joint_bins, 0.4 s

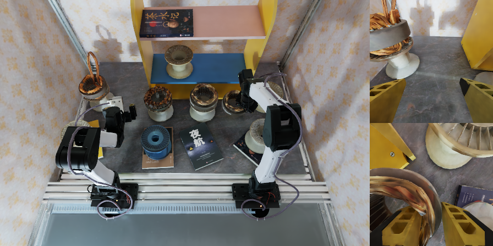R joints 5 106 78 -50 12 41, 391 -299 78, 22 -18 -96, -60 -80 2, 30. L joints 0 90 22 46 -11 -4, 388 316 88, 91 15 -38, 16 -99 -1, 93. Camera -177 -13 949, 48 1 -87, 0 -100 -1

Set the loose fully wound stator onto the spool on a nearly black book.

122 107 140 94 123 106 0 128 128 128 128 128 128 255
